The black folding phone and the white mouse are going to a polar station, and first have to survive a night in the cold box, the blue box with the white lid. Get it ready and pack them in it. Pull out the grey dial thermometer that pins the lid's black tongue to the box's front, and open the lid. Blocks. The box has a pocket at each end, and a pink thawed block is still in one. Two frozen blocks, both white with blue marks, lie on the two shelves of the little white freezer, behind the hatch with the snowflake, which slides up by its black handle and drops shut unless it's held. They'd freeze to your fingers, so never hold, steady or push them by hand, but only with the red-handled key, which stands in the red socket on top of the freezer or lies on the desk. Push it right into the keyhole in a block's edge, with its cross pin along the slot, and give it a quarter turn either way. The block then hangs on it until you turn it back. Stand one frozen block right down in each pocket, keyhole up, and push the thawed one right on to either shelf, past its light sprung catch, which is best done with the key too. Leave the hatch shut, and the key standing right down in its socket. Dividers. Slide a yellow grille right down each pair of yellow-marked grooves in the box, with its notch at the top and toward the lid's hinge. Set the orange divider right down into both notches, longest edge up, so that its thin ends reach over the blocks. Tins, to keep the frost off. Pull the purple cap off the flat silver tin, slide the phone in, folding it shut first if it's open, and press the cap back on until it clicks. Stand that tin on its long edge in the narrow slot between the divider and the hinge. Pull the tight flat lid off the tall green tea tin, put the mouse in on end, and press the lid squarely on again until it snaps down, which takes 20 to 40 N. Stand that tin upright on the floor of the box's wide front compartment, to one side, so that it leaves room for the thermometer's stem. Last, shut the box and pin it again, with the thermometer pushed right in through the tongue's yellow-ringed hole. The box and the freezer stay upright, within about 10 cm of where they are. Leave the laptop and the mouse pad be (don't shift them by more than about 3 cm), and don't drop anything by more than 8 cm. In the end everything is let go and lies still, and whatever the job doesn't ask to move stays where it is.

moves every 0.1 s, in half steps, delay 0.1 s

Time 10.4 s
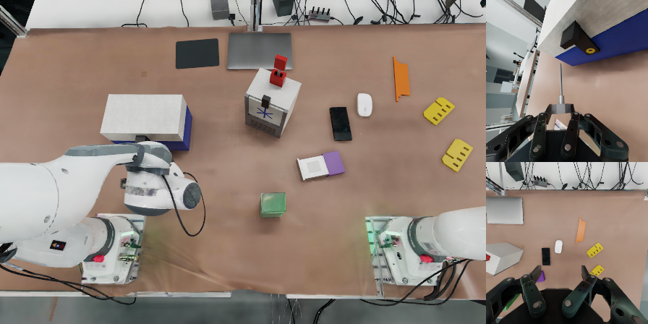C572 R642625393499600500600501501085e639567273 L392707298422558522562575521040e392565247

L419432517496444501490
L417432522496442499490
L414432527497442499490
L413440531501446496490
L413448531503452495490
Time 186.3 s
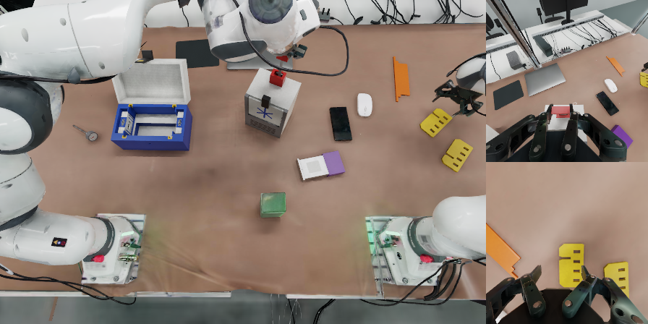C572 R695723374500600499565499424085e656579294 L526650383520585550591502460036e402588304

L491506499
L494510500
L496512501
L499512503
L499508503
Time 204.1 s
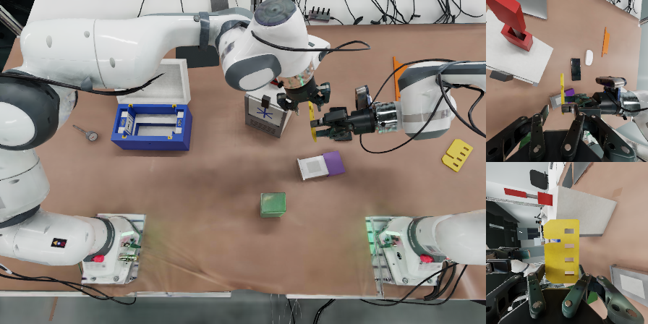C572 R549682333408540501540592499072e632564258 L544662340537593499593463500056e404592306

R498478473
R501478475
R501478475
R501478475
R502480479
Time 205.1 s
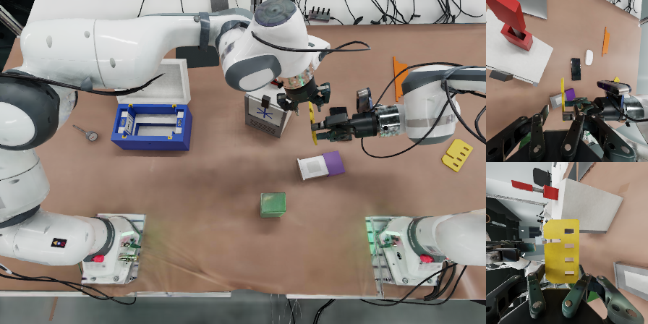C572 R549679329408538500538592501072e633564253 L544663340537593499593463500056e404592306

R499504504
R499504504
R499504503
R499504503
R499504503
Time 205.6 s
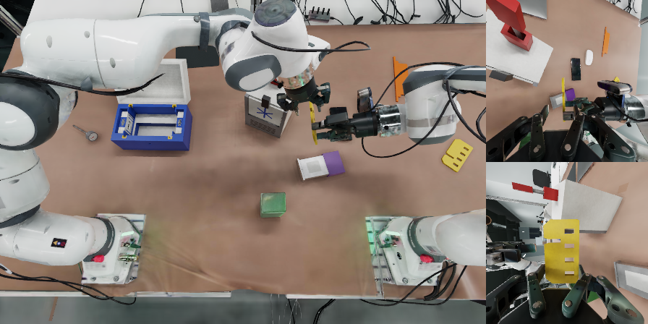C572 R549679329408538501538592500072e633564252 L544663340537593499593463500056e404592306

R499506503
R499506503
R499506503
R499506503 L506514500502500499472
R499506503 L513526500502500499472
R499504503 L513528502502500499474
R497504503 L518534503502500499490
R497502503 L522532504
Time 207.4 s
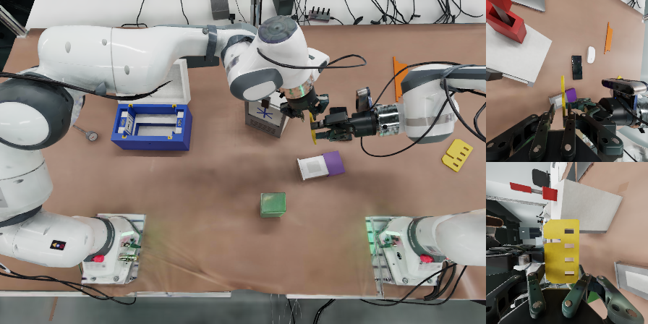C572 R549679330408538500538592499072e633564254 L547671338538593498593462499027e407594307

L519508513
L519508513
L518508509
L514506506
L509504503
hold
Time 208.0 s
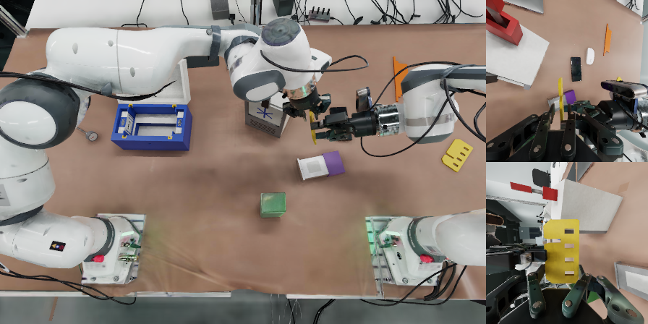C572 R549679330408538500538592500072e633564254 L549672340538592500592462499027e408596307

L498498501
L494496500
L494496500
L493498498
L493498498
L493498498
L493498498
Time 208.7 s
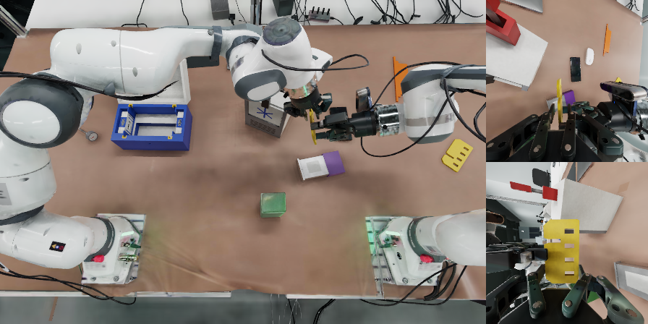C572 R549679330408538500538592500072e633564254 L550672340538592499592462500027e409597308

L495496497
L496496499
L496496499501500502472
L496496499501500502472
L497498499500500500474
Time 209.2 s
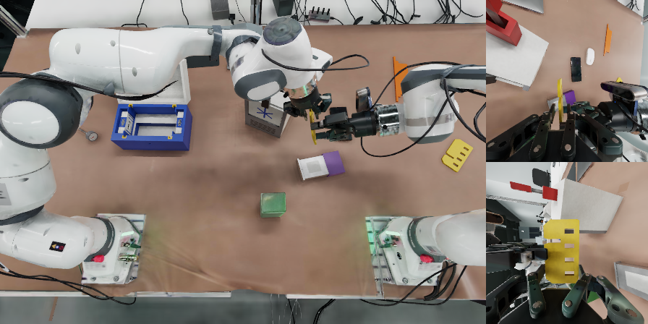C572 R549679330408538500538592500072e633564254 L549672340537593500593463500017e409597308

L501498497500500500490
L504496499499500498494
L504496499499500498494
L504496499499500498494
L504496499
L504496499
L504496499
L504496499
L504496499
L504498499
L504498499
L504498499
L504498499
L504498499
L504498499
L504498499
L504498499
L504498499
L503498497
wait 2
R499502498500500500514
R499502498500498500513
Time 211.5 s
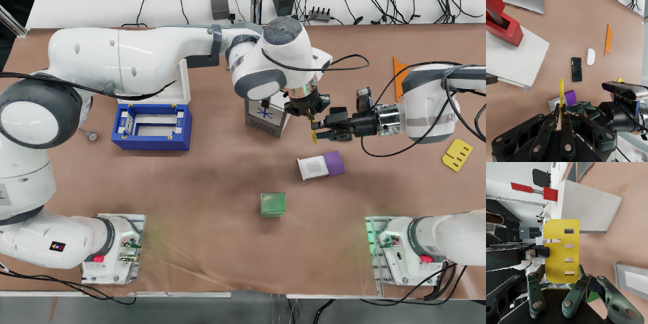C572 R549679330408538500538592500072e633564253 L549672340537593500593463500006e409597308

R499502498500498500513
R500502500500500500508 L497502499
R498500501 L484514503500500506494
L483516505500500506494
L483516505500500506494
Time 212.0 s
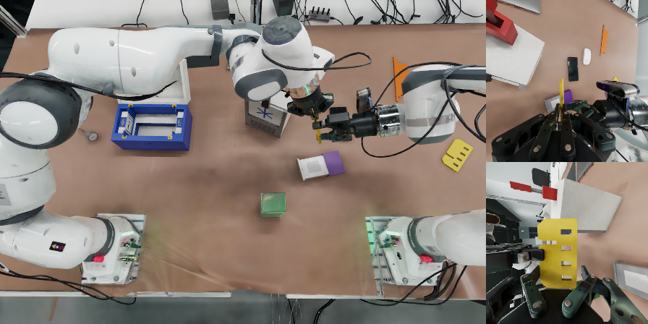C572 R549679329408538500538592500085e633564253 L551670339540592500592460500006e409596308

L485514505500500506494
L489510504
L492506502
hold
hold
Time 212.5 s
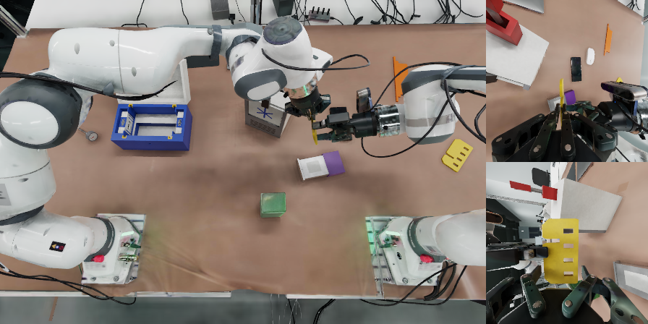C572 R549679329408538500538592500085e633564253 L549672340537593500593463500006e409597308

hold
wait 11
R513494502
R526488502
R540482502
R552478500
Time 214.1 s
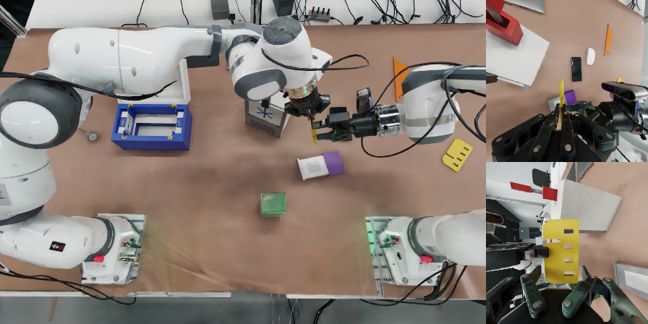C572 R549679330408538501538592500085e633564253 L549672340537593500593463500006e409596308

R575482498497498497500 L478482509505502503494
R592488494494498495500 L453464519508502504494
R605492493491500492500 L432450525510504505494
R587492490491500492500 L436454522508504506494
R585500490489502491500 L431456519507502508494
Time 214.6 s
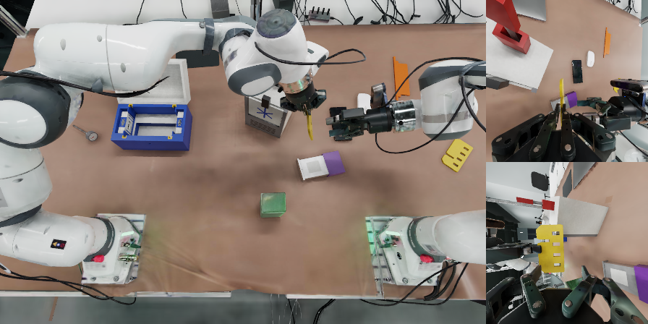C572 R561679333409540502540592499085e635564251 L544668343536593502593464497006e405593307

R588508487486502488500 L429458516505502509494
R598516491485502486500 L425454515505502509494
R583512491486502488500 L439462513504502507494
R585512490488504487500 L433460514504500505494
R590514487485504486500 L429460516504500505494
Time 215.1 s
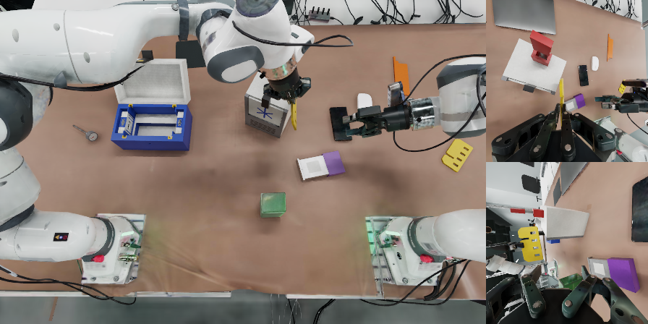C572 R576682335412547502547588494085e636564250 L531660348532595506595469494006e396586303

R601518488484504482500 L420458519502498508494
R584512489487504485500 L434464516502498506494e467460460
R587510490489504485500 L431468519502496506494e467460456
R591512489488504483500 L426472519502496506494
R603514489487506479500 L417470522502496506494
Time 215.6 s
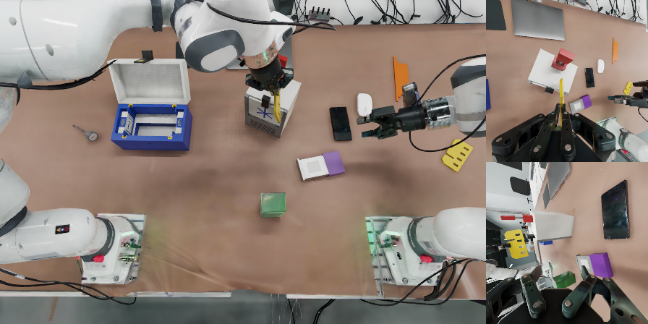C572 R590686335416554502553584488085e637564250 L518655351528596507596472495006e389579298

R587510492488506481500 L430474517
R590508493488506481500 L428482518499496503494
R594510492487506479500 L425492515497496503494
R606514490488508476500 L417496515495498504494
R589508491490506480500 L433494514
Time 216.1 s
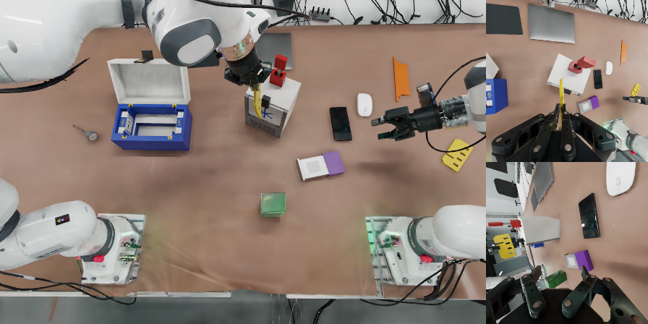C572 R605690335422563502561577482085e638564250 L503654355524597507597476497006e382575292

R591508491490508480500 L433498514499500503494
R597510489489508478500 L431504513499500503494e478480463
R607512488488510474500 L424508511497502503494e475480460
R591508489489508478500 L439504513
R591508489489510478500 L438504515501502504494
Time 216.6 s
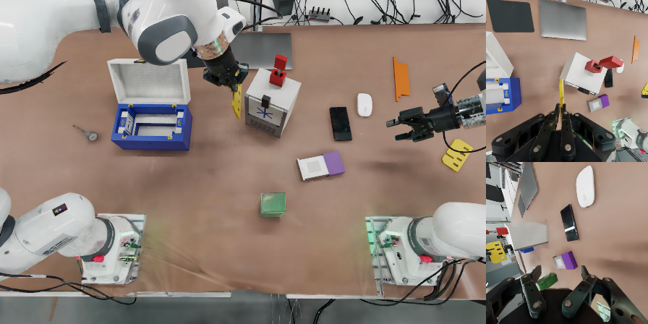C572 R620694335430571503569569476085e639564250 L487658357521598503598479497006e375572287

R597510489488510476500 L439506513501502504494
R607512488488512474500 L433510512501502504494
R591508489490510480500 L447504512
R593510490490510480500 L443506513501502502494
R600514490488510476500 L442506514503504503494
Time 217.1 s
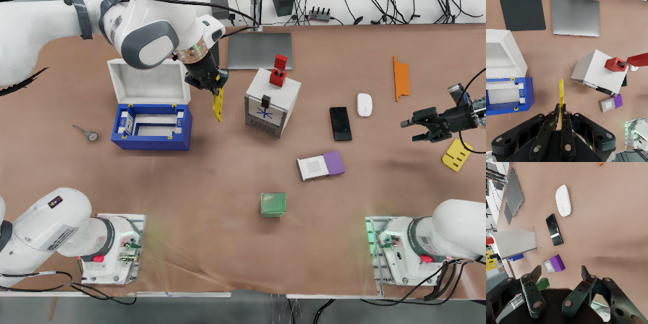C572 R635696335439579505574559469085e639564249 L473664357516599501599484496006e370570284

R610518491486512475500 L434510516503504503494
R591516491487510479500 L449502518
R594520492487512479500 L445504519503502503494
R601524494487512477500 L443504518505504503494
R611530495484514476500 L436508518504504505494
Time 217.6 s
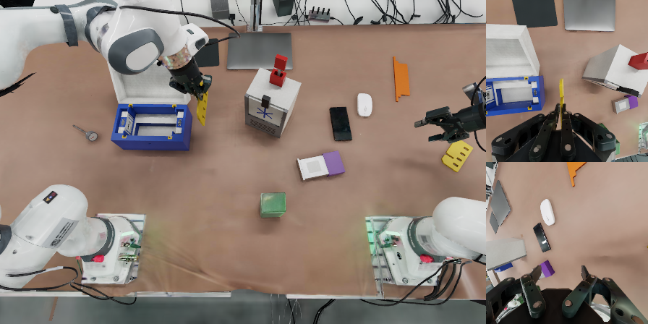C572 R649698336450586506579549463085e639564250 L459671358510599499599490495006e366570281

R594528494485512479500 L452500515
R599530495485512479500 L450500515503502501494
R603532495485514479500 L448502514504502501494
R614534496485516478500 L439504513503502501494
R596530493484512482500 L454498512
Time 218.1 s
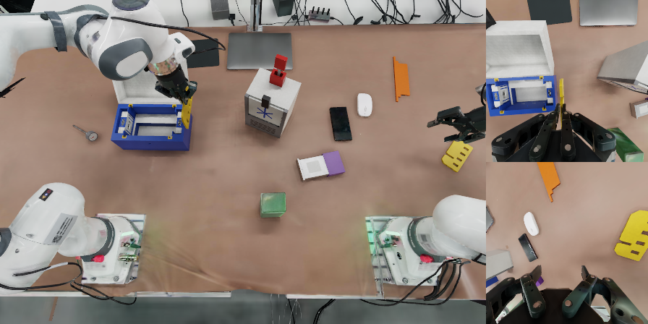C572 R664701337462592507581537455085e640564253 L444678358502600499600498496006e362569279

R599530495483512480500 L454498512503500497494
R605532495485512479500 L451500511503500497494
R614534496484514476500 L443506511504500499494
R598530493486512481500 L457498511
R598532493486514481500 L473514513505500494494
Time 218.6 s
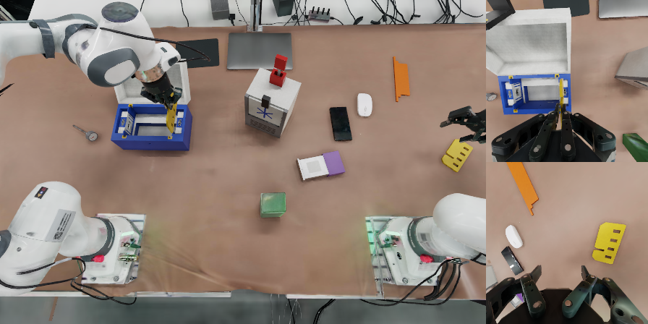C572 R679704338474596506581525447085e644564258 L430684357496600498600504497006e358570277

R604532491487514479500 L486528515506500494494
R614534490487514477500 L491544519506500494494
R597530489488512481500 L498538521506500494494
R599530488488512481500 L508518527507502496494
R605532488487512479500 L518496532509504495494
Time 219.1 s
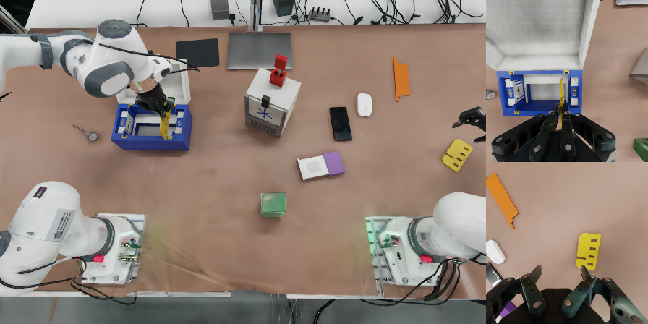C572 R694708338485599505579515440085e648565264 L422694355496600496600504499006e356570277

R610532489489512478500 L523482535511504496494
R597532489490512480500 L524478537511504496494
R576544489490508486500 L521478535510502497494
R557550487491506490500 L521480535510502497494
R546554488491504492500 L518480530508502498494
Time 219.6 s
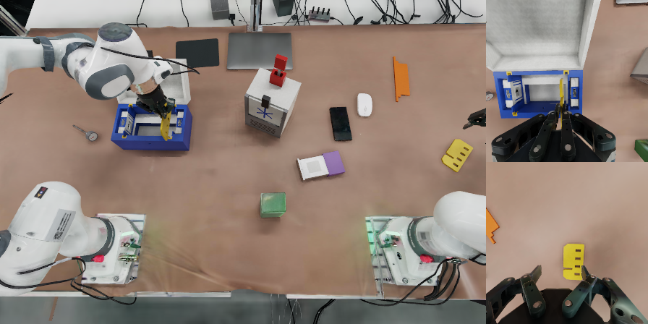C572 R707712339495600503576506436085e652567270 L423695356496600497600503498006e356570278

R540552486491504492500 L512484526506500498494
R538546486492504494500 L505490515
R536538487492504494500 L500496508
R534532487492502494500
R533530486492502494500
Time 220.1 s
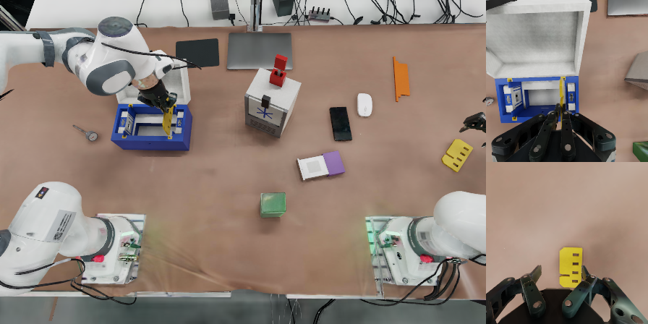C572 R710719339497600502576504435085e656570275 L425692360497600500600503497006e356571279

R531530486494502494500 L501502496
R531530486494502495500 L501502496
R529524485492502496500 L501502496
R527520485492502496500 L501500496
R525514486492502496500
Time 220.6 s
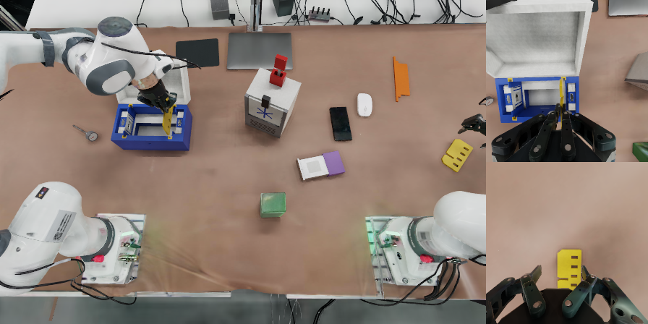C572 R711722339498600502576503435085e658571278 L425692360497600500600503498006e356571279

R525512486494502495500
R522512485494502495500
R522512485495502497500 L501502496
R519512488495502497500 L501502496
R514508491 L501502496
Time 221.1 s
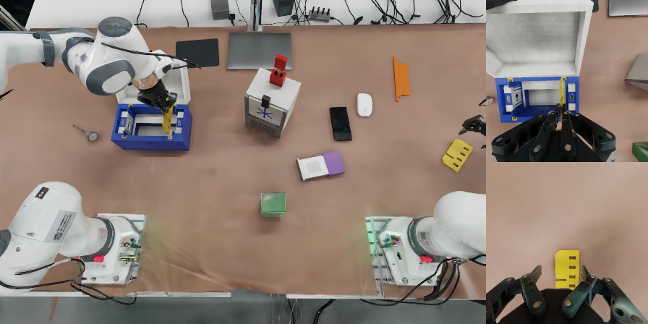C572 R712723338499600501575501434085e658571279 L425692360497600500600503498006e356571279

R508506498
R503502501
hold
hold
R498496501
